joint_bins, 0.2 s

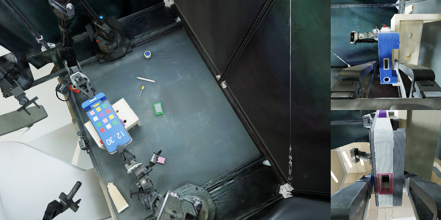R joints 40 9 66 34 -80 82, -154 -110 145, -13 99 1, -1 1 -100, 34. L joints -62 13 55 109 81 -68, -178 139 150, 11 -99 -1, 1 1 -100, 31. Camera -40 -298 1037, 13 27 -95, 90 -44 0

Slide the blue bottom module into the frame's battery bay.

129 128 128 129 128 128 0 128 127 128 128 127 129 0
